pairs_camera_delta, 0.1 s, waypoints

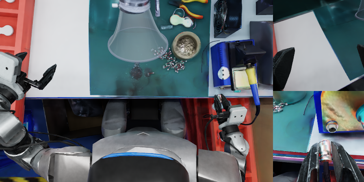R 285 21 708, -13 -88 45, 99 -11 7, 15. L -256 -77 537, 36 -71 60, 91 40 -6, 82. Camera 734, -3 0 -100

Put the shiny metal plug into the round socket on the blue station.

R: position x=+10 y=-1 z=-4 rotation rx=+0.2 ry=+0.3 rz=+1.4 grip=-15
